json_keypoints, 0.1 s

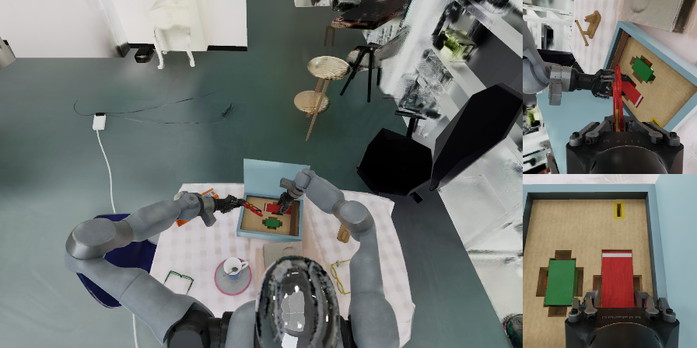R 647 -22 32, 3 38 -93, 99 -11 -1, 58. L 555 141 227, 45 -68 -58, -25 53 -81, 14. Camera -114 61 1258, 63 0 -78, 2 -100 1
{"right": {"points": [643.2, -67.3, 143.2, 608.6, -17.9, 32.4, 686.2, -26.1, 31.9]}, "left": {"points": [501.0, 221.8, 296.4, 551.3, 149.7, 213.0, 559.6, 131.8, 240.3]}}

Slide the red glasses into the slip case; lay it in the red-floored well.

{"right": {"points": [644.1, -66.9, 141.1, 630.0, -19.3, 30.2, 668.1, -23.4, 30.2]}, "left": {"points": [501.0, 221.9, 296.5, 553.0, 146.1, 218.7, 557.9, 135.4, 234.9]}}
